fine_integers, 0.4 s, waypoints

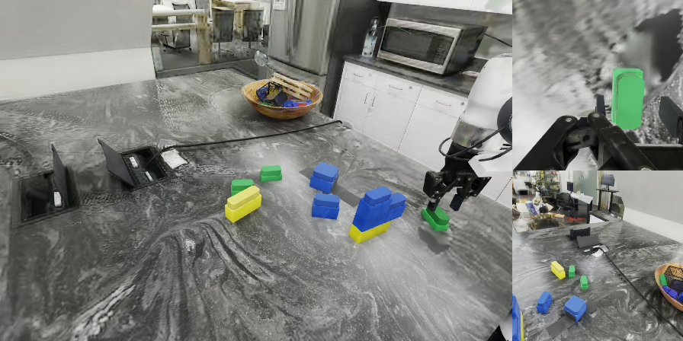R 255 -104 57, -5 6 -100, 79 61 0, 56. Camera 375 574 499, 43 -70 -57, -84 -55 4
25463,-10368,5677,-13557,-27577,-511,5587

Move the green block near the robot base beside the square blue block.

25616,-10583,2093,-13561,-27610,-463,5624
